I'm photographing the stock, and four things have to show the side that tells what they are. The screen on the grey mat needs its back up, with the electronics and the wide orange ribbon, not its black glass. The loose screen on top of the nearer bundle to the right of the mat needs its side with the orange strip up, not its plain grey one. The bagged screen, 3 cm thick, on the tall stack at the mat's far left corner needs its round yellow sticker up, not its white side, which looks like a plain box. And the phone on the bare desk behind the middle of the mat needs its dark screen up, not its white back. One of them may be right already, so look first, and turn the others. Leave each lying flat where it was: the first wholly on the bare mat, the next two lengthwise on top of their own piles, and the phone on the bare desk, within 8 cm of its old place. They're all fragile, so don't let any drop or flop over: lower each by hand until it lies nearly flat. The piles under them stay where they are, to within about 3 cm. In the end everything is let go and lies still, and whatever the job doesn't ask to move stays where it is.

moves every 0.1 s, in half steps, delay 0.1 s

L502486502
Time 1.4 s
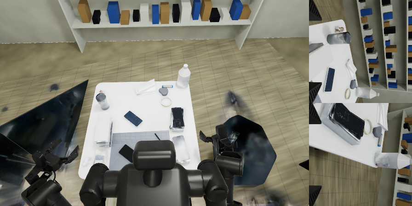C556 R581772381479558578596497528108e576758255 L382740350534529590593503464108e417759245

L502474504
L511450519494498502500
L520436531488496503500
L528436538486496507500
L526446538486496505500
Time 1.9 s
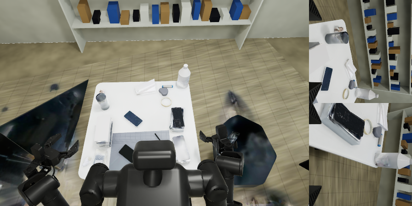C556 R581772381479558578596497528108e576758255 L386730355532536588594500466108e406756250

L524456533490498503500
L522460531494498504500e431472546
L513476519e461482524
L502490504
hold
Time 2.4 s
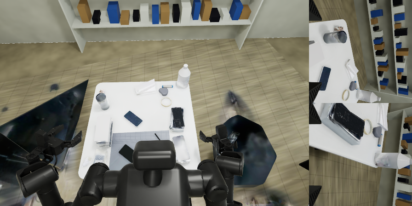C556 R581772381479558578596497528108e576759255 L390723361530542586595500467108e392751258

hold
R487498509502498502500e500502504
R450488533510490507500e499508516
R400472564519480515500e496514530
R351452585529472524500e495518546
R314428591534468532500e495522558
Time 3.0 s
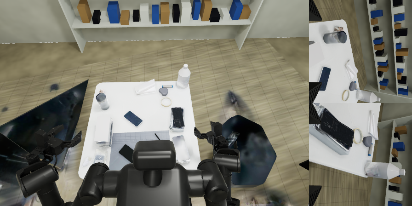C556 R567768390468549581593501536108e576760259 L390723361530542586595500467108e392752258

R291406584538466540500e492522566
R283386569537468546500e492520574
R291378550533472552500e491516576
R308378531525476556500e489514576
R335394516515480557500e490508574
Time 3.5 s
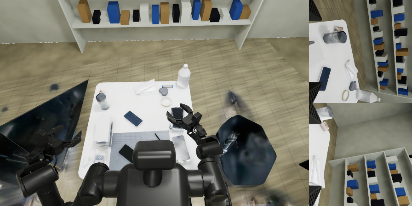C556 R517741407437503578577520561108e574765275 L390722361530542586595500467108e392752258

R361412508505484552500e492504568
R390440503497486544500e492502560
R416460503494490534500e495500550
R442480505493494524500e498498538
R464492500495496514500e499498522
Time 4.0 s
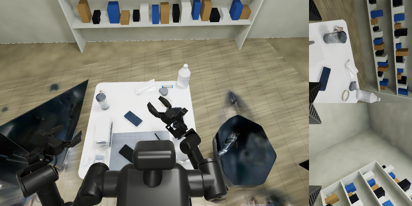C556 R490723410435475571557546568108e572766289 L390722361530542586595500468108e392752258

R484498499498498506500e500500508
R496500500
hold
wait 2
L500500502e496496500
L500502506498502502500e490492497
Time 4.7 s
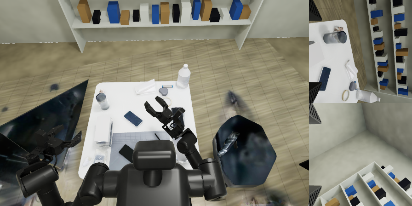C556 R486723410435474571554550568108e572766292 L390722361530541586595500468108e391751258

L497504512496502502500e480482497
L499508518494504504500e472474496
L501512524492504504500e466466496
L504514530490506503500e460458498
L504518532488506503500e454450499
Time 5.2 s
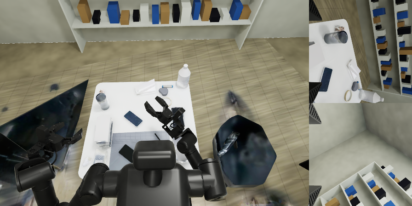C556 R486723410435474571554550568108e572766292 L390723365530545584594501465108e386746258

L506522536486506503500e452442503
L510526541484506501500e449436507
L513528543482504501500e449430515
L515534545480502501500e451426521
L519538545480502501500e454424529
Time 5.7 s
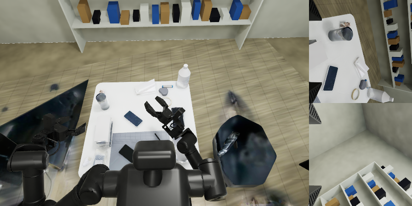C556 R486723410435474571554550568108e572766292 L393728377533557575592498462108e373729261

L521546545476500499500e458422536
L523552543474496498500e461422546
L524558541472494498500e467426554
L524564539470492498500e474428563
L522570535468490500500e480432569
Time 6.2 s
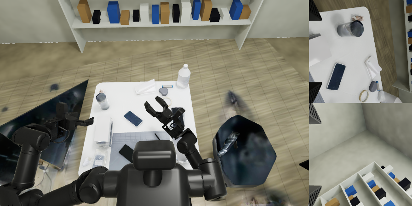C556 R486723410435474571554550568108e572766292 L399738387532570565593490465108e365712271

L520576529466488502500e488440573
L521580523466486504500e493448578
L519582517466484506500e501454580
L515584509463484508500e507462581
L514582503463484510500e511470583
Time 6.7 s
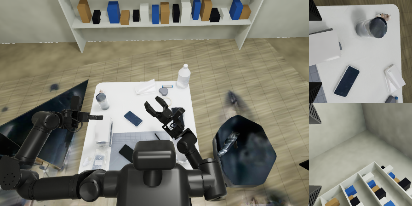C556 R486723410435474571554550568108e572766292 L405756394522586545597485481108e362698290

L512580497465486512500e515478577
L509576490467486512500e520484571
L507570486469488512500e522490567
L505564482471490512500e522496561
L507556482473490512500e523500555
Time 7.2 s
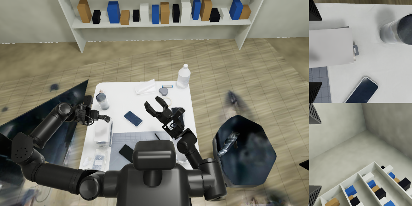C556 R486723410435474571554550568108e572766292 L408773392509597521600491496108e366693308

L505548482477492513500e521502547
L503538484481494509500e518504537
L503528486486496507500e513504525
L500518492492496506500e507502514
L500510496e504502506
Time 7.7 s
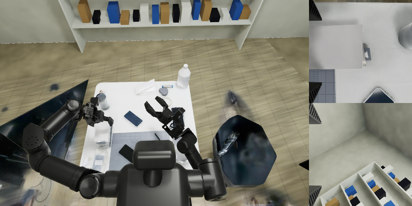C556 R486723410435474571554550568108e572766292 L409781389500600506600500503108e370693318

L498506496
L500504498
hold
L500504498
L500504498
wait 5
